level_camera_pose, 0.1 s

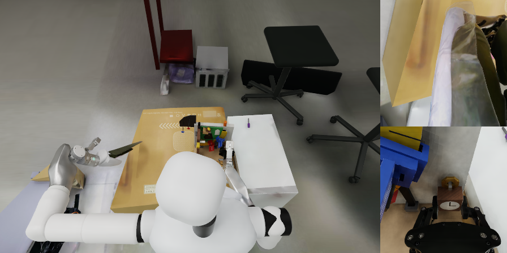R 201 1242 694, 6 39 92, 100 0 -7, 34. L -406 1137 527, 47 86 21, 83 -51 23, 70. Camera 1250, -1 83 56, 100 1 0
R550810423506539592600500493034 L398784382547586521583449523070

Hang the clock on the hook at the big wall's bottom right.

R550810423506539592600500493047
